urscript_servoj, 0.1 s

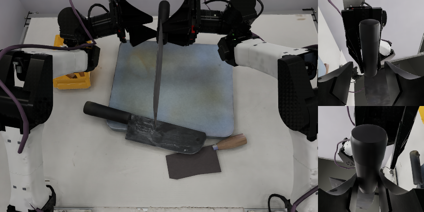R joints 17 133 91 56 -71 98, 435 15 258, 0 100 9, 16 9 -98, 31. L joints -10 134 87 76 70 -105, 462 49 253, 15 -97 17, -13 16 98, 58. Camera 1 8 736, 43 3 -90, 1 -100 -3
servoj([0.2908, 2.3156, 1.5923, 0.9813, -1.2392, 1.7100]) # right
rq_move(169) # right
servoj([-0.1811, 2.3328, 1.5108, 1.3178, 1.2214, -1.8364]) # left
rq_move(95) # left

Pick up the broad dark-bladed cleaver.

rq_move(255) # right
servoj([-0.2107, 2.3574, 1.5812, 1.2726, 1.1973, -1.8271]) # left
rq_move(97) # left
